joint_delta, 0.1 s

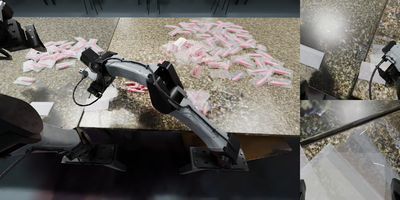R joints 59 153 143 -51 -4 -9, 310 281 40, 19 45 -87, 94 -35 2, 93. L joints 36 76 99 -84 7 11, 233 405 314, 46 19 -87, 39 -92 1, 98. Camera -90 0 548, 55 3 -83, 4 -100 -2

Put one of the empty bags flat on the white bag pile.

R502511500501483494501
